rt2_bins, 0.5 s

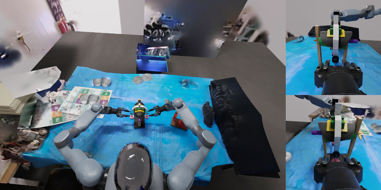R 563 -71 179, -6 81 -58, 100 8 2, 45. L 547 110 177, 9 -94 -34, -100 -10 1, 44. Camera -56 -20 1242, 62 1 -79, 6 -100 3

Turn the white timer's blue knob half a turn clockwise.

0 123 103 141 130 129 128 132 93 145 123 147 119 105 171
